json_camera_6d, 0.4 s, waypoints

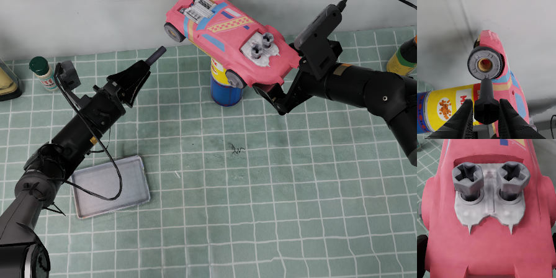R 119 -120 780, -58 -27 77, 66 -72 24, 92. L -119 -119 808, 64 -72 25, 15 -19 -97, 18. Camera 953, 0 -32 -95
{"right": {"position": [0.119, -0.120, 0.780], "rotation": [-0.487, -0.643, -0.591, 0.655, -0.716, 0.240], "gripper": 0.092}, "left": {"position": [-0.119, -0.119, 0.808], "rotation": [-0.749, -0.662, 0.012, 0.154, -0.192, -0.969], "gripper": 0.018}}

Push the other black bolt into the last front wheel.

{"right": {"position": [0.119, -0.120, 0.780], "rotation": [-0.490, -0.644, -0.587, 0.653, -0.718, 0.242], "gripper": 0.082}, "left": {"position": [-0.114, -0.128, 0.810], "rotation": [-0.744, -0.668, 0.030, 0.145, -0.204, -0.968], "gripper": 0.004}}
